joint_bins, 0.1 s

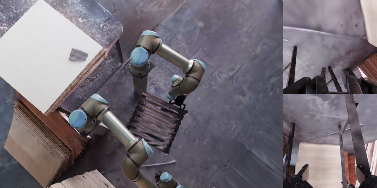R joints -72 23 79 -182 -156 101, -404 -299 -510, -23 88 -41, -97 -25 0, 88. L joints -92 3 41 -104 -96 -149, -658 200 -413, 51 9 -86, 42 84 33, 34. Camera -397 125 1797, 13 -14 -98, -73 -68 0

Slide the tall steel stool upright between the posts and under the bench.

125 127 126 131 128 128 255 128 128 128 128 128 128 97
